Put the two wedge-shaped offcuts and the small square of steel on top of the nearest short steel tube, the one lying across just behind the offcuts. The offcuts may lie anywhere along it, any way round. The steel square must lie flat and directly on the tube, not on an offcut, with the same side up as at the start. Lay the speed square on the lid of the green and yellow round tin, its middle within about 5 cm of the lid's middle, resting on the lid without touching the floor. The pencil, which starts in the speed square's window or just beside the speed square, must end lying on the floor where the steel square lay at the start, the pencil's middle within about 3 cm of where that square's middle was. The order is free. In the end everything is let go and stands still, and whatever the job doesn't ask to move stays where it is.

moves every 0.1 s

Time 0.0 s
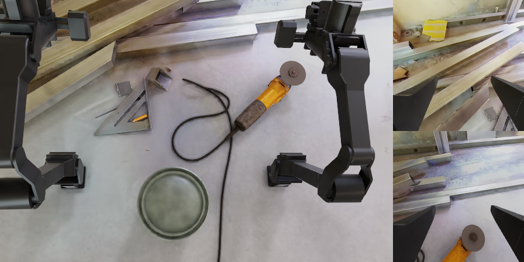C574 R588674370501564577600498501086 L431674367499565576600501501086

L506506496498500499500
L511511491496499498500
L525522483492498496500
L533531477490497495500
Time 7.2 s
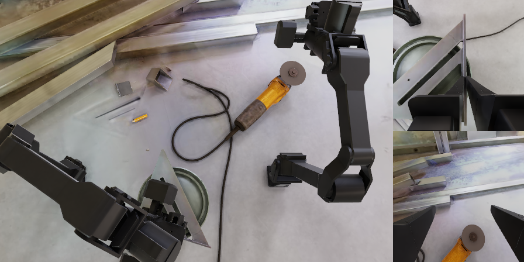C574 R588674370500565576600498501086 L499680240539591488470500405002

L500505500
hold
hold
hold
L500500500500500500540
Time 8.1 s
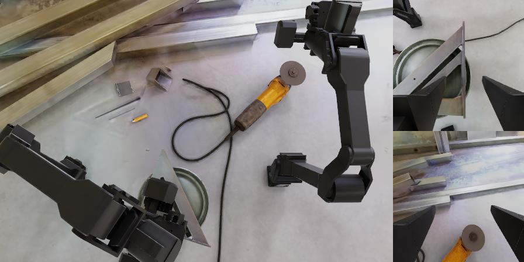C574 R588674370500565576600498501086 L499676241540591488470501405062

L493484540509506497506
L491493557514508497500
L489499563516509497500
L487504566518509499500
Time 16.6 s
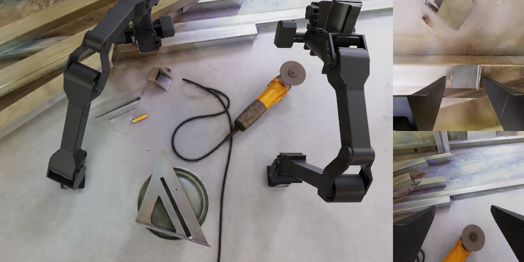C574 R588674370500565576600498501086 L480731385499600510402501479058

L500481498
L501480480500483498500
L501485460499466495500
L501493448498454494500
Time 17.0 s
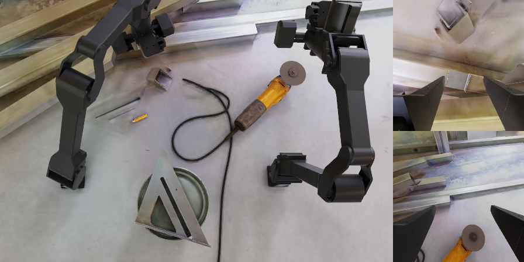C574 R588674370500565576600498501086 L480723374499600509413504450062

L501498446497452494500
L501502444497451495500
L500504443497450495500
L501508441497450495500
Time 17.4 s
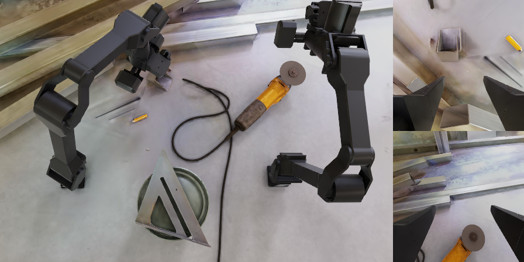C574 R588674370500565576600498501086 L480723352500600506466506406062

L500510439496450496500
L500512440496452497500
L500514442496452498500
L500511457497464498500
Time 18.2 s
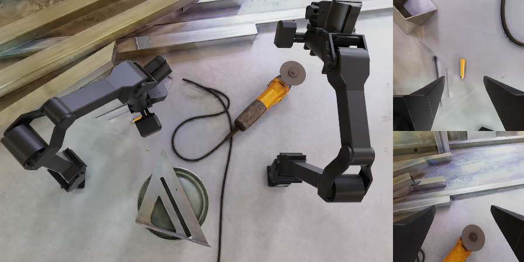C574 R588674370500565576600498501086 L480728324501600502545501411062

hold
hold
hold
L500506500500500500470
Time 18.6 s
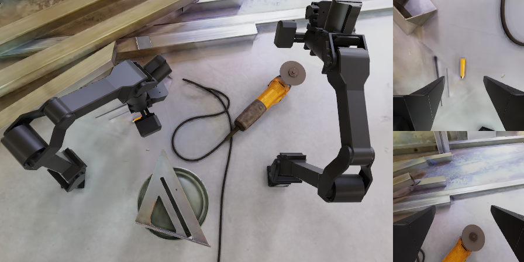C574 R588674370500565576600498501086 L480728324501600502545501411055

L500513499499501500470
L500524500499501500484
L500531500499501500506
L500527500
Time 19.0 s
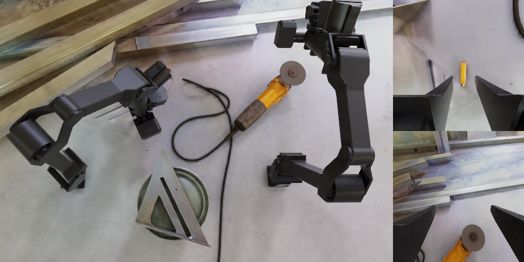C574 R588674370500565576600498501086 L480738324501600502544501410033

L500520499
L500514500
L500512500
L501507499
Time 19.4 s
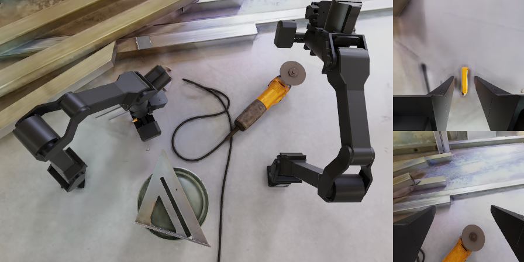C574 R588674370500565576600498501086 L480743324501600502544501410032

L500502499
hold
hold
hold
L500501499500501500468
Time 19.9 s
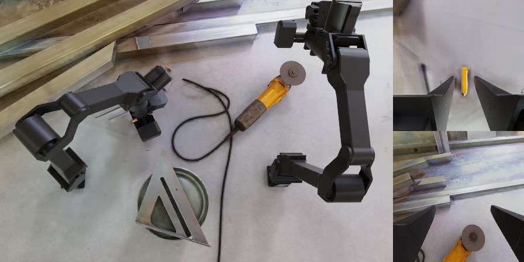C574 R588674370500565576600498501086 L480743323502600501544501410025

L500501500500501500468
L499502499500500501483
L499501499500500500494
L499501500500500500494
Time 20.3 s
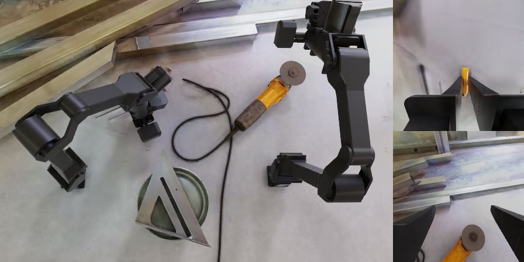C574 R588674370500565576600498501086 L480743323502600502543501410007

L499501500499500500494
L499493500
L499485501
L493481513501513501494
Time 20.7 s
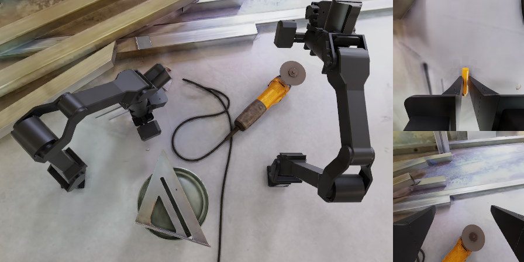C574 R588674370500565576600498501086 L479740324502600501542500409007

L486482525502527501494
L478490537502538501494
L475497542502543501494
L474501542501543502494
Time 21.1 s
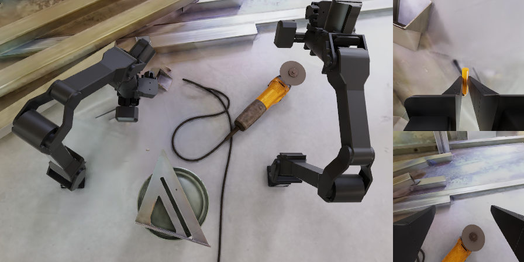C574 R588674370500565576600498501086 L471737339501600502491502400007

L475501541501542502494
L485509527501527501494
L493517513500513500494
L499516503500504500494
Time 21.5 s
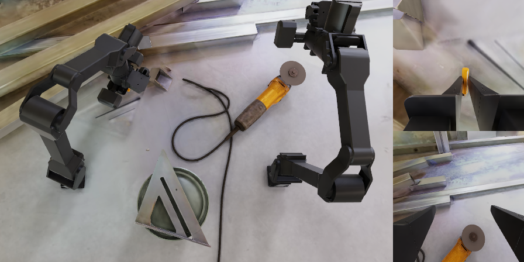C574 R588674370500565576600498501086 L465740348500600502460502408007

L500511501
L500505500
hold
hold
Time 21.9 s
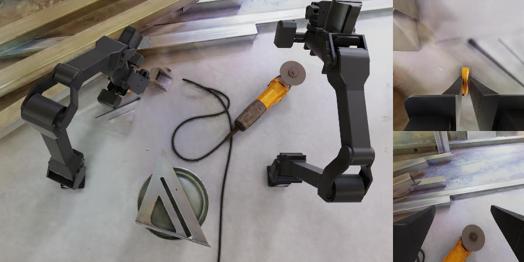C574 R588674370500565576600498501086 L465743348501600502458502409007

hold
hold
R493504498499497500460 L500500500500500500534
R485509497498495500460 L501499501500500500534
R469518493495489499460 L501490501500500500528
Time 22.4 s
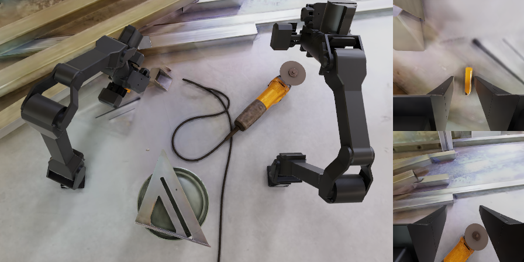C574 R583677369496566575600498506039 L466742349501600503458503409037

R458525491493484499478 L499481498499500500507
R450529489492481499500 L499462492500497500500
R447532488491480498500 L501447488501495500500
R446533488491480497500 L495441480501489499500
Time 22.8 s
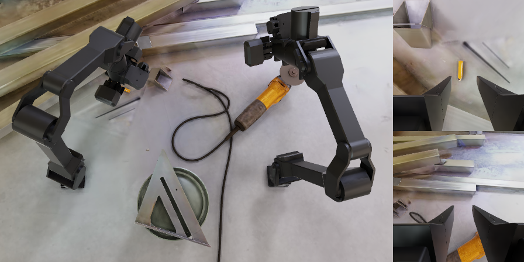C574 R563688364480574564595498532028 L465727345501600502463502407040

R446533488491480497500 L487442472500485499500
R446533487492480496500 L466454476500484500500
R446532487492480496500 L450466481500485500500
R447532488493480495500 L442476487500486500500
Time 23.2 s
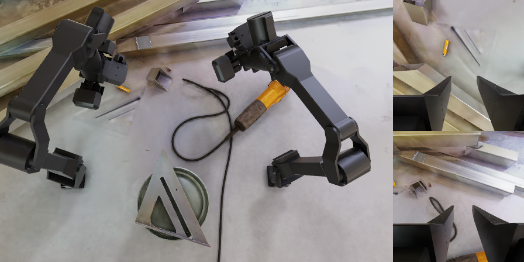C574 R542701359468582547582499557028 L450710337500600502485502401040

R447533488493480495500 L443481489500487500500
R446531488494480494500 L457487492500490500500
R447531488494480494500 L472491495501494500500
R447532488494480493500 L489495497
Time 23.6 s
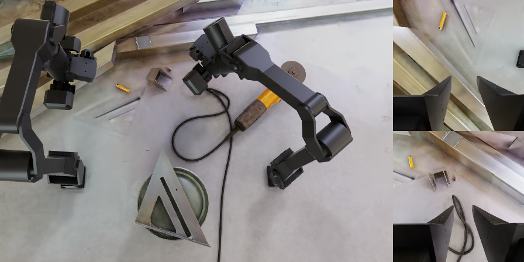C574 R523713355464588532565499576028 L435705334500600502496502400040

R448532488495481493500 L497497499
R450530489496482493500
R453528489496483494500
R466520492497487495500
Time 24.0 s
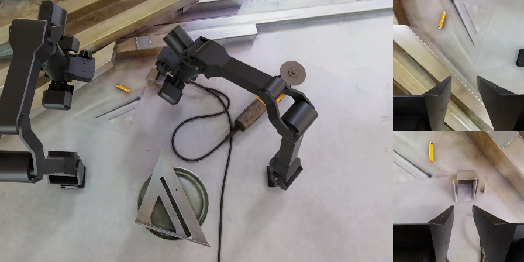C574 R501726350467593515542500591028 L435705334500600502496502400040

R478514494498491497500
R490506498500496499500
R497502500
hold
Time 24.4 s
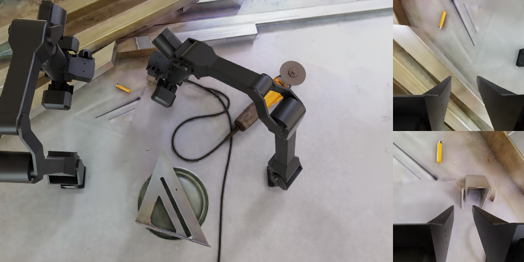C574 R497729349468594512537501593028 L435705334500600503496503400040

hold
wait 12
R497506503500499500500
R494513508499498499500
R490522508
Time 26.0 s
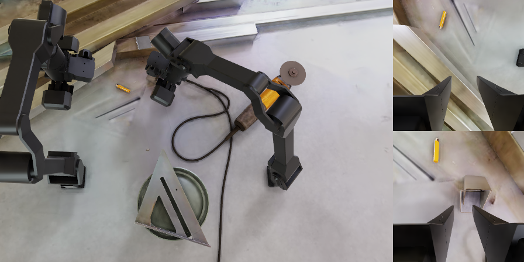C574 R496733351468594512535501593028 L435705334500600503496503400040

R488528506
R491525503
R495517502
R497507501
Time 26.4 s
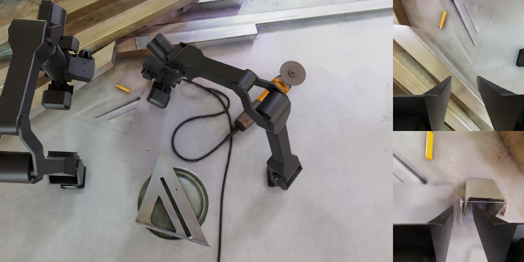C574 R493741352468594511535501594028 L435705334500600503496503400040

R498502501
hold
hold
hold
hold
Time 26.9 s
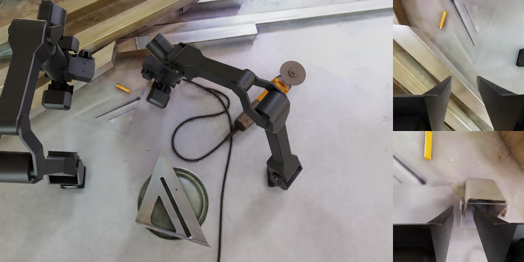C574 R493741352468594511535501594028 L435705334500600503496503400040

R500499500501500500472
R500500500500500500472
R500501500500500500486
hold
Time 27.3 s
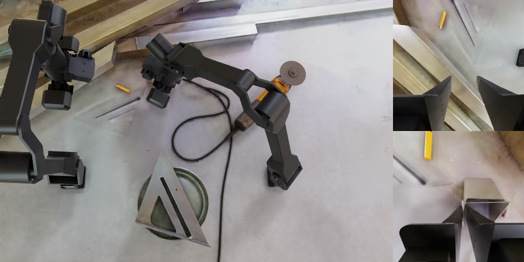C574 R493741352468594511535501594004 L435705334500600503496503400040

hold
hold
R501490500
R500480500
R501460501499498500497
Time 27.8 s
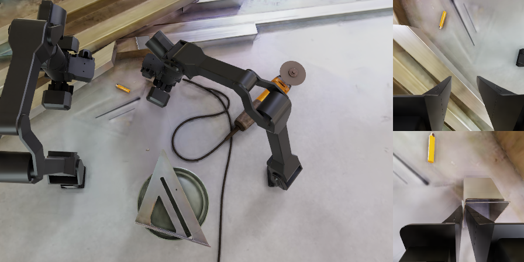C574 R493736352469594511535501594003 L435705334500600503496503400040

R502444504498495500497
R518458523499493500497
R534480541501493500497
R542497553501494500497
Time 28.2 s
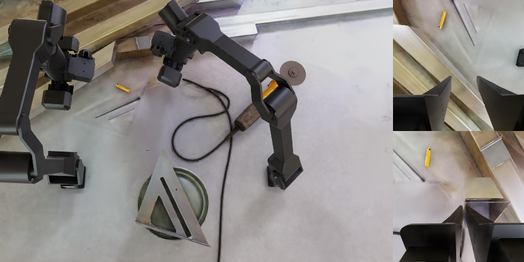C574 R502723364468594507527502596003 L435705334500600503496503400040

R541499553502493500497
R540500552502493500497
R540501551502493500497
R529507536501495501497
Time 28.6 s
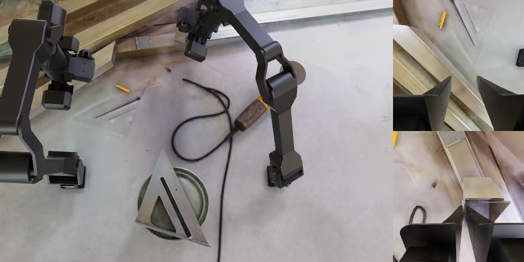C574 R517724382467594506520501598003 L435705334500600503496503400040

R518513522501497501497
R506514509
R502512503
R499505500
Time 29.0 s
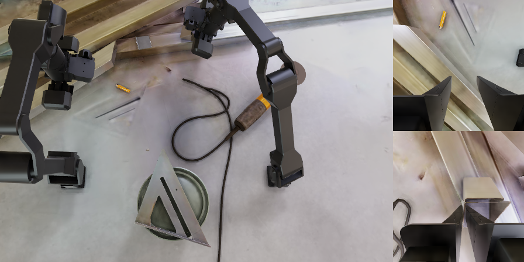C574 R521729388466594505517501598003 L435705334500600503496503400040

hold
hold
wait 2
R500499500500500500518
R500498500500500500518
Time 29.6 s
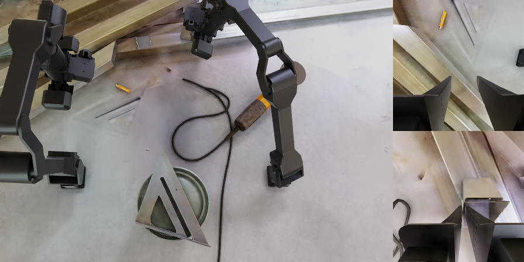C574 R521729388466594505517501599014 L435705334500600503496503400040

R502492500500500500516
R505486499
R514473495500501500500
R522464493
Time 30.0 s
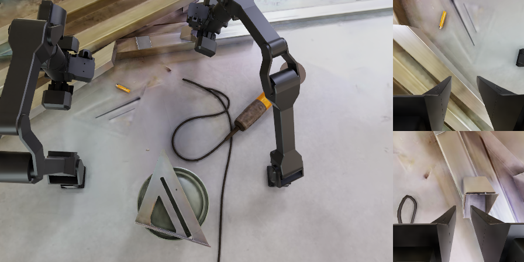C574 R525722387466594505518501598021 L435705334500600503496503400040

R534464487500505500500
R542469481500508500500
R543475480500509500500
R539477482500508500500
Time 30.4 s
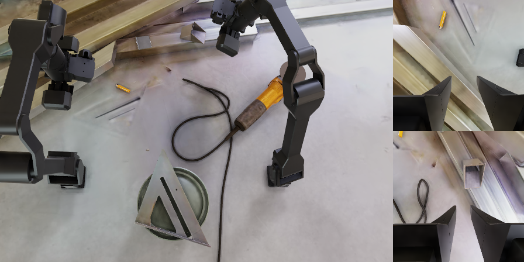C574 R538710381466594509526500597021 L435705334500600503496503400040

R528483487500506500500
R519490491499504500500
R508496496
R502499499
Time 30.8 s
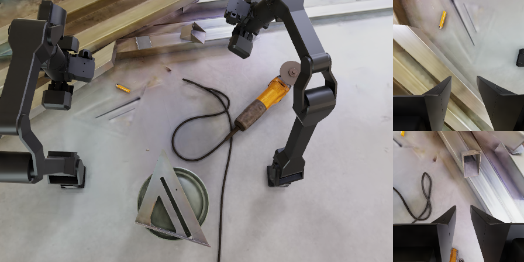C574 R547704377467594511532500595021 L434705334500600503496503400040

hold
hold
hold
hold
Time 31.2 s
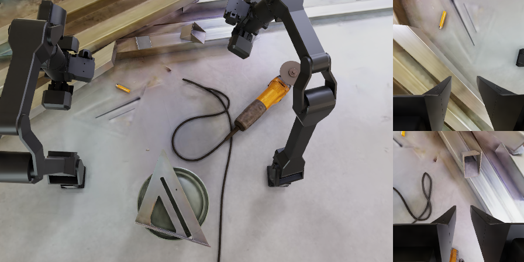C574 R547704377467594511532500595021 L434705334500600503496503400040

hold
hold
hold
hold
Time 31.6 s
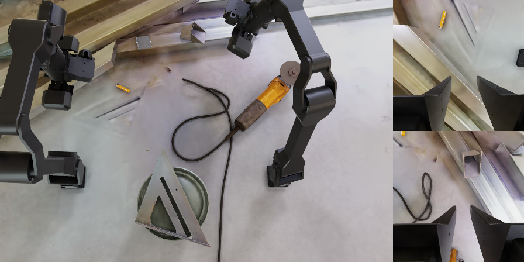C574 R546704377467594511532501595021 L434705334500600503496503400040

hold
hold
hold
hold
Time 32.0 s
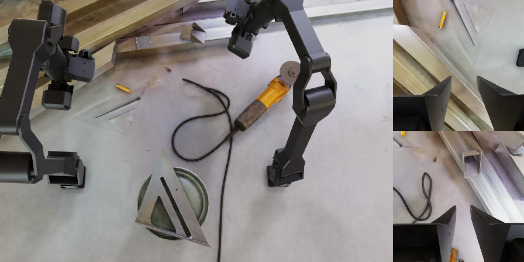C574 R546704377467594511532501595021 L434705334500600503496503400040

done
